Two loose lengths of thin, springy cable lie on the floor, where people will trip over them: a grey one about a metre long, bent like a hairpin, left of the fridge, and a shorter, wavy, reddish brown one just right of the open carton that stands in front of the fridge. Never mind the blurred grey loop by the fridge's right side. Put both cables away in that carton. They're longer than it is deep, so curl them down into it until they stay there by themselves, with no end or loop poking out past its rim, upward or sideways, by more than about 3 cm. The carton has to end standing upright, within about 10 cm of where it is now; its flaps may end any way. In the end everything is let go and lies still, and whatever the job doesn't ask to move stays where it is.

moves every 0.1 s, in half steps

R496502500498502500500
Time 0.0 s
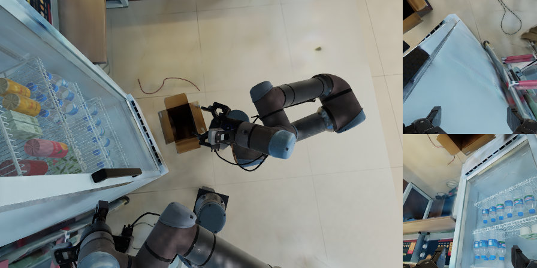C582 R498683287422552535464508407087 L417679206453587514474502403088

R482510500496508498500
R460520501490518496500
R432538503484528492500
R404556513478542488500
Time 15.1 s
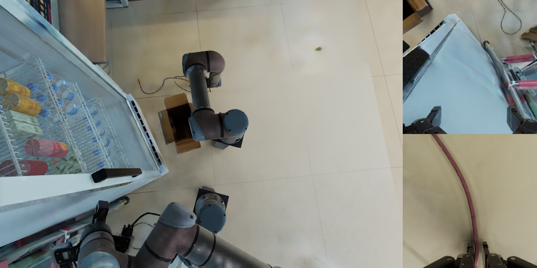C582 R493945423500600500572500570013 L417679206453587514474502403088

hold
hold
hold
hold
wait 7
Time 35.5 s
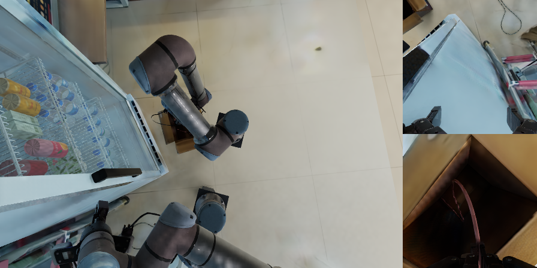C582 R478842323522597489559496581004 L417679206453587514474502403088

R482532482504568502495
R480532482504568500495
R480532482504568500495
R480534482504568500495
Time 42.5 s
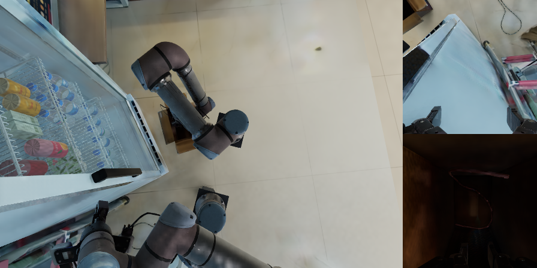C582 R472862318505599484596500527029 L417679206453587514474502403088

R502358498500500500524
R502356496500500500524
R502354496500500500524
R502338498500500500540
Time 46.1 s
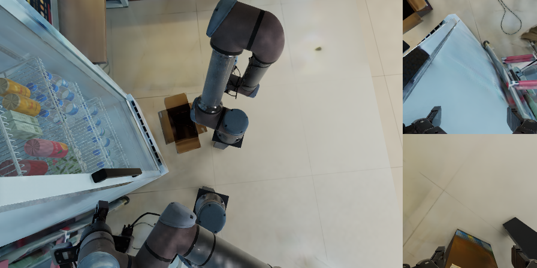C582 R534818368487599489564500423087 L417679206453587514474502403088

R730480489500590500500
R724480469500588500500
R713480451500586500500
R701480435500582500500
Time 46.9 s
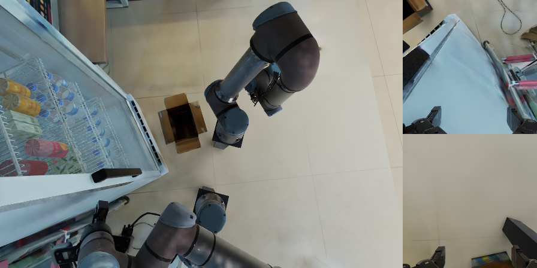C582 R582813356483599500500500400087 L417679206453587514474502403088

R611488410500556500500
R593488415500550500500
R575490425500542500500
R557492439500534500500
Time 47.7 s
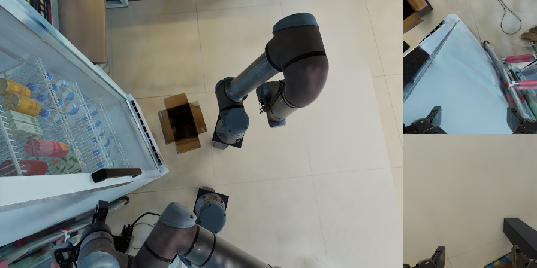C582 R598812342484599504471500404087 L417679206453587514474502403088

R504498496
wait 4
L498506498
L490526488498502496500
L480558474496502492500
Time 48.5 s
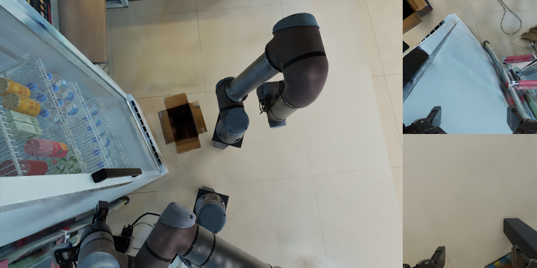C582 R598811342484599505471500404087 L416680205454587514474502403088

L469596452496504488500
L461636427496506484500
L461672399498508480500
L468704372502510478500
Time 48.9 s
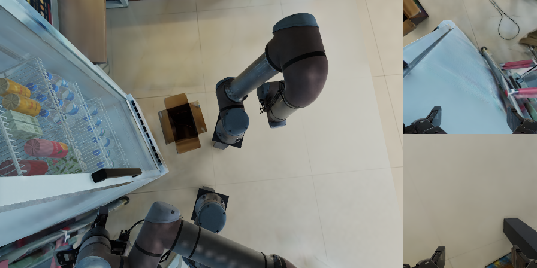C582 R599811342484599505471500404087 L412695198460590514472502404088

L484730344506512478500
L496682372506510484500
L516692358512508486500
L542698349516508490500
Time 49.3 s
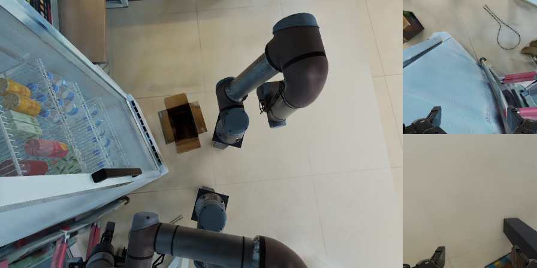C582 R599811342484599505471500404087 L411719181468593518468507405088

L540658379514506492500
L564672369518506496500
L590676367520506502500
L616684366524504506500
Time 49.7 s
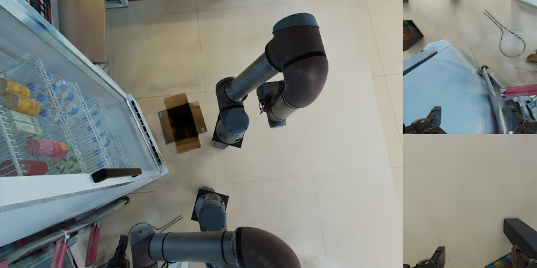C582 R599811342484599505471500404087 L417740164470592525466514407088

L599644395520502508500
L613634408520500512500
L619622424520500516500
L625614436518498520500
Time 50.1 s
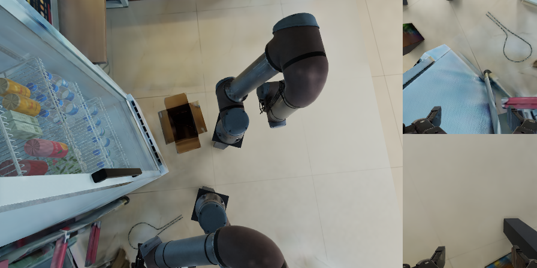C582 R599811342484599505471500404087 L431757152466588533464521409088

L623600448516498522500
L607580463514496520500
L580558477510496516500
L552536487506498512500
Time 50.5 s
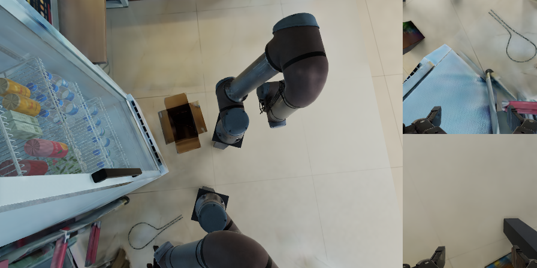C582 R599811342484599505471500404087 L444768147459583538464523410088

L530520494504498506500
L516510496
L508506498
L504504500
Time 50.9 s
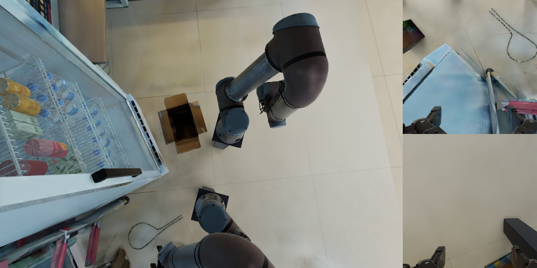C582 R599811342484599505471500404087 L446769146457582538464523410088

hold
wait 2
L498502498498502500500
L492508494496506502500
L482518486492512502500
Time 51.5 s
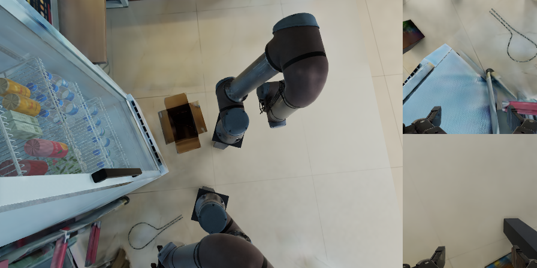C582 R599811342484599505471500404087 L446770146457582539463523410088

L468534476488522504500
L452550465482530504500
L441570457476540506500
L429592451472548506500
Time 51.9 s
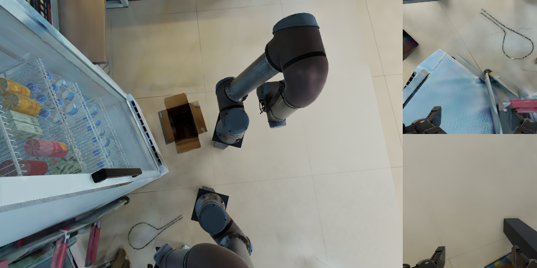C582 R598811342484599505471500404087 L442776143460584538453517413088

L419616447468558508500
L411640445464566507500
L407664445462574507500
L407690449460580509500
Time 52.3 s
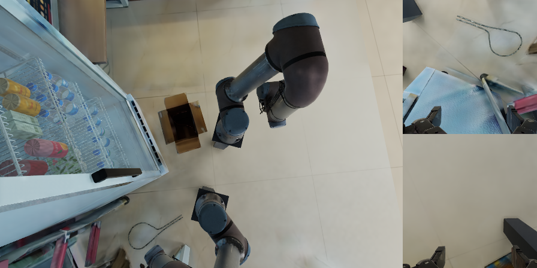C582 R598811342484599505471500404087 L432791136467588535431503427088

L409716457458586509500
L416740465458590509500
L440690477468570506500
L450706485468574506500
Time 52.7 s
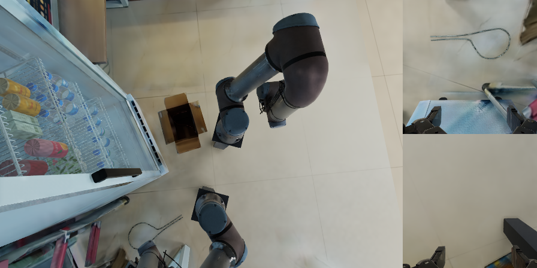C582 R598811342484599505471500404087 L422817131475592530411491455088

L462722495468578504500
L474754504466588504500
L484706506472570504500
L500722514472574504500
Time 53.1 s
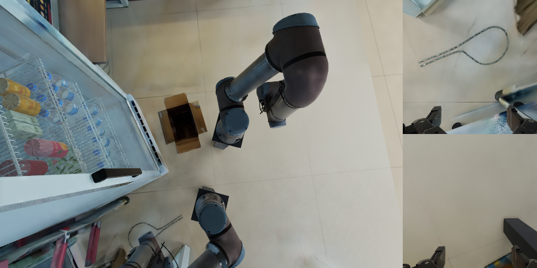C582 R598811342484599505471500404087 L418844131483595525402486487088

L518734520472578504500
L538756529470588502500
L536706525476570502500
L554712531476574500500
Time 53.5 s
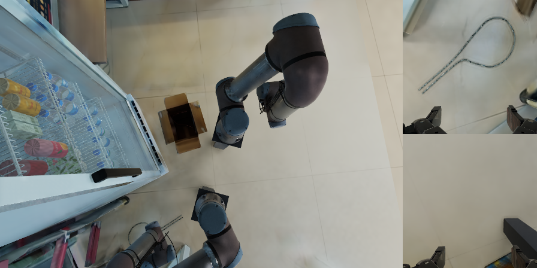C582 R598811342484599505471500404087 L421871134489598518403485521088

L572712535476574500500
L591722539476580498500
L611724544474584498500
L625714544476582496500
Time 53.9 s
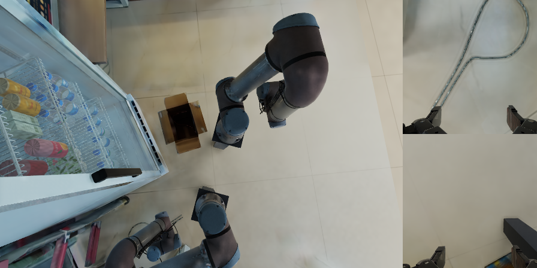C582 R598811342484599505471500404087 L431897138494599511415489552088

L633694542478578496500
L634670536480570496500
L626642532484562496500
L612616526486552496500
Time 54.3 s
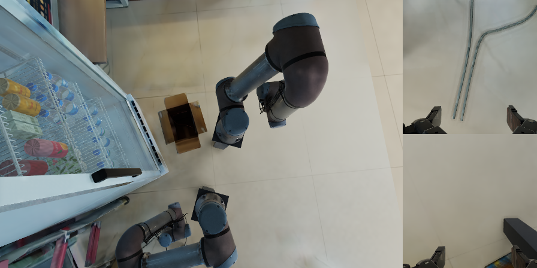C582 R598811342484599505471500404087 L447918143498600504434496575088

L592588519488542496500
L568562513492530498500
L542540509494520498500
L524522504496512500500
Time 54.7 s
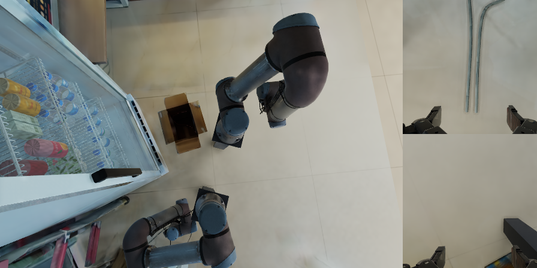C582 R598811342484599505471500404087 L456927145500600501446500584088

L510512502498506500500
L504506500
hold
hold
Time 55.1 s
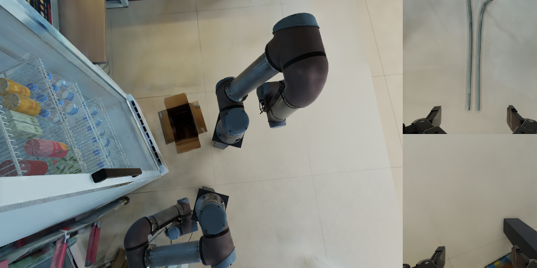C582 R598811342484599505471500404087 L457928145500600500447500585088

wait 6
L490520496
L470562484
L450602471
L446610467
L458588473
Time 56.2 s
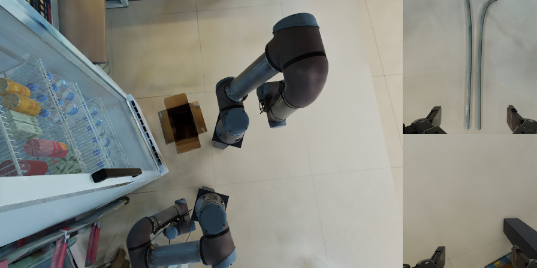C582 R598811342484599505471500404087 L452938143500600500447500585088

L472558482
L486532490
L494516496
L498508498
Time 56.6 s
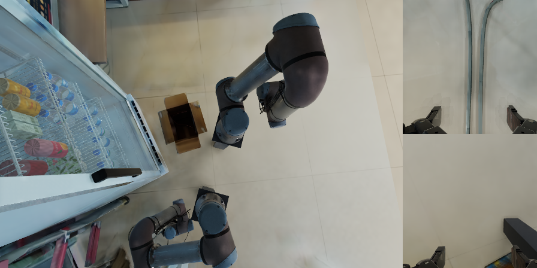C582 R598811342484599505471500404087 L450943141500600500447500585088

L500504500
hold
hold
hold
hold
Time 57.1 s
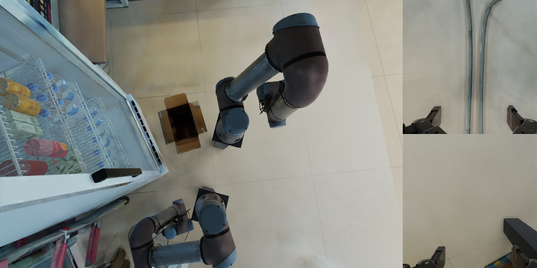C582 R598811342484599505471500404087 L450943141500600500447500585088

L502502500500502500460
L502502500500502500460
L502502500500502500460
L500504500
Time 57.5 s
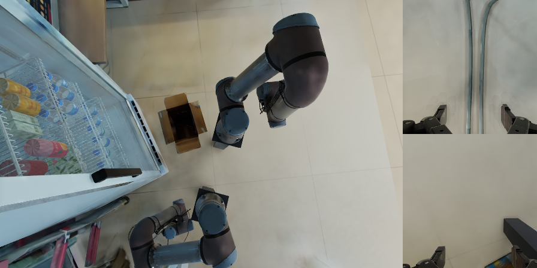C582 R598811342484599505471500404087 L450944141500600500448500585067

L498506500500500500465
L498506500500500500481
L498506500500500500493
L498506500500500500493
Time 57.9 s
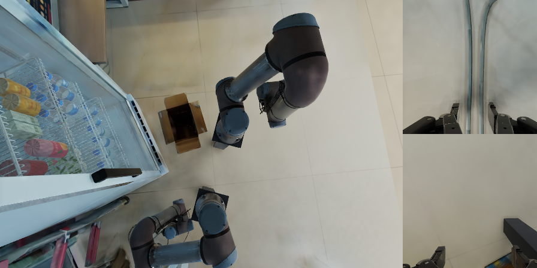C582 R598811342484599505471500404087 L450944141500600500448500585041

L500504500
L500504502
hold
L500502502
L500502500
L498502500
L498504500
hold
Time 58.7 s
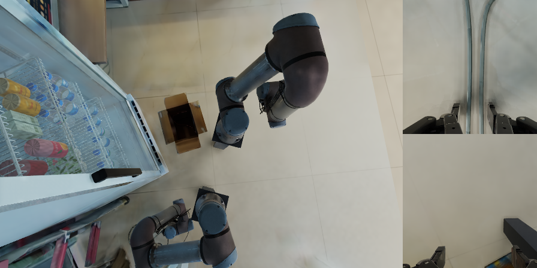C582 R598811342484599505471500404087 L450945141500600500448500585040

hold
L500504500
hold
hold
L500502500
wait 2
L500498500
L502496500
L502494500
L502492500
L502492500
